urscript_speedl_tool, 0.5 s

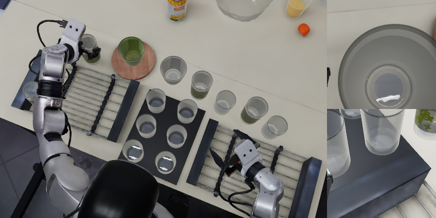R 166 896 183, -56 41 72, 79 -1 62, 83. L -239 919 495, 33 71 62, 89 -1 -46, 83. Camera 1020, 0 95 30, 100 0 0

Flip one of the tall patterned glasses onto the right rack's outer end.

speedl(in_tool([0.026, 0.005, -0.002, 0.09, 0.27, 0.21]), a=5) # right
rq_move(2) # right
speedl(in_tool([-0.011, 0.000, 0.017, 0.00, 0.00, 0.00]), a=5) # left
rq_move(11) # left
